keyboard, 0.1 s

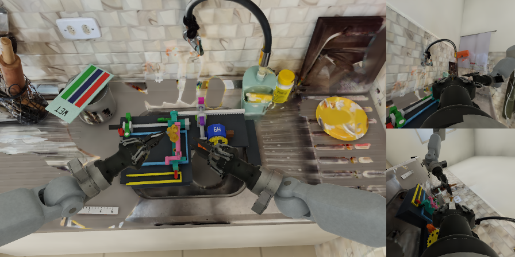R 5 738 358, -86 -8 51, 28 -90 33, 24. L -83 720 379, 82 -10 56, 55 -13 -83, 5. Camera 952, 0 88 48, 100 0 0

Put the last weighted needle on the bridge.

R> r1 x1 L> x5
